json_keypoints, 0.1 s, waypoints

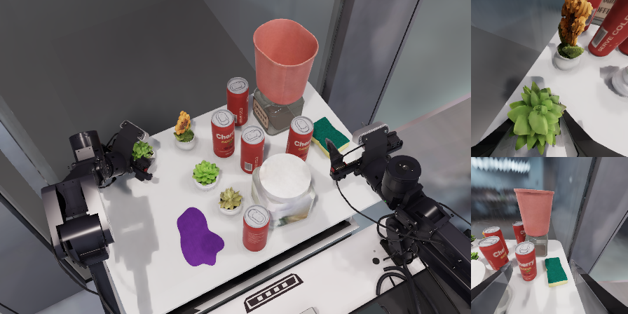R 244 -304 186, 99 -7 -14, -6 -100 6, 87. L 518 109 26, 33 -68 -65, -89 -45 2, 49. Camera -153 191 1035, 47 -25 -85, -47 -88 0
{"right": {"points": [125.4, -296.1, 202.0, 247.2, -250.6, 182.6, 240.9, -357.5, 189.0]}, "left": {"points": [478.1, 190.5, 104.6, 486.9, 93.1, 27.0, 548.8, 124.3, 25.7]}}

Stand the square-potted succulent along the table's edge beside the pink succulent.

{"left": {"points": [470.1, 191.3, 112.1, 503.5, 105.5, 34.1, 526.2, 118.6, 33.8]}}
